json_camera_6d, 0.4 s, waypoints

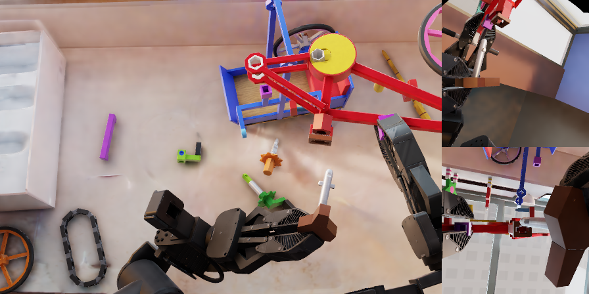R 205 -25 582, -30 -89 33, -17 -29 -94, 18. L 111 104 585, 69 -22 -69, -27 80 -53, 14. Camera 909, -6 -33 -94
{"right": {"position": [0.205, -0.025, 0.582], "rotation": [-0.939, 0.339, 0.067, -0.172, -0.291, -0.941], "gripper": 0.018}, "left": {"position": [0.111, 0.104, 0.585], "rotation": [-0.672, -0.554, -0.491, -0.272, 0.802, -0.533], "gripper": 0.014}}

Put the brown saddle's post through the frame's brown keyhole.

{"right": {"position": [0.224, -0.001, 0.595], "rotation": [-0.971, 0.240, -0.021, -0.060, -0.326, -0.944], "gripper": 0.000}, "left": {"position": [0.111, 0.101, 0.585], "rotation": [-0.675, -0.550, -0.491, -0.268, 0.804, -0.531], "gripper": 0.000}}
